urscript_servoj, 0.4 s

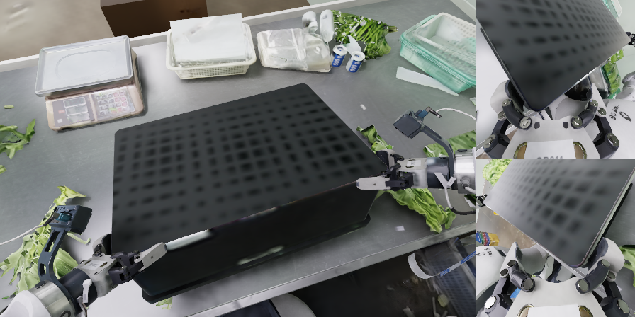R joints -122 -8 160 -118 36 16 80, 342 -290 304, 49 64 -59, 40 -77 -50, 126. L joints -55 3 29 -135 -45 24 -53, 339 175 301, 49 -63 -60, -38 -77 51, 126. Camera 201 31 798, 45 -14 -88, -30 -95 0
servoj([-2.1250, -0.1459, 2.7873, -2.0539, 0.6275, 0.2802, 1.4011]) # right
rq_move(0) # right
servoj([-0.9588, 0.0604, 0.4994, -2.3489, -0.7833, 0.4178, -0.9189]) # left
rq_move(0) # left

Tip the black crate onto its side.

servoj([-2.1154, -0.1325, 2.7939, -2.0551, 0.6538, 0.2844, 1.3996]) # right
rq_move(9) # right
servoj([-0.9697, 0.0544, 0.4892, -2.3475, -0.8019, 0.3978, -0.9190]) # left
rq_move(9) # left
